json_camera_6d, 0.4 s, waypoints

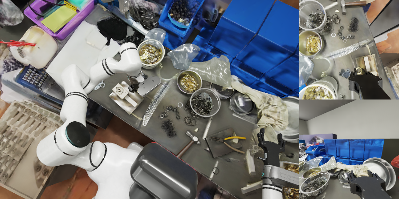R 491 143 728, 32 -81 50, 95 30 -11, 64. L -58 -54 885, 2 27 96, -79 60 -15, 27. Camera 933, 0 -27 -96
{"right": {"position": [0.491, 0.143, 0.728], "rotation": [0.062, -0.506, -0.861, 0.947, 0.303, -0.110], "gripper": 0.064}, "left": {"position": [-0.058, -0.054, 0.885], "rotation": [0.615, 0.757, -0.223, -0.789, 0.595, -0.155], "gripper": 0.027}}

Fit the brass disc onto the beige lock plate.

{"right": {"position": [0.491, 0.143, 0.728], "rotation": [0.062, -0.506, -0.861, 0.947, 0.303, -0.110], "gripper": 0.064}, "left": {"position": [-0.146, -0.056, 0.887], "rotation": [0.624, 0.751, -0.217, -0.781, 0.601, -0.167], "gripper": 0.018}}
